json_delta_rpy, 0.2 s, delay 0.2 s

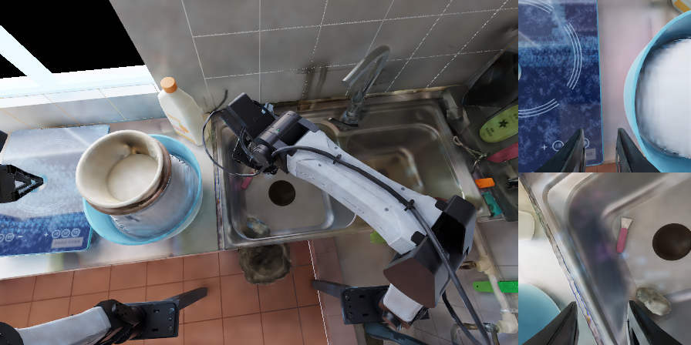R 362 -2 308, 34 18 -92, -34 -89 -29, 38. L 293 452 394, 40 -13 -91, -1 -99 14, 25. Camera 104 -2 859, 36 -2 -93, -6 -100 0

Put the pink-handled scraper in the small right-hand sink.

{"right": {"position": {"x": 9.7, "y": -4.8, "z": -17.8}, "rotation": {"roll": 0.2, "pitch": 0.7, "yaw": -1.9}, "grip": 0.42}, "left": {"position": {"x": 0.3, "y": -0.4, "z": -0.2}}}
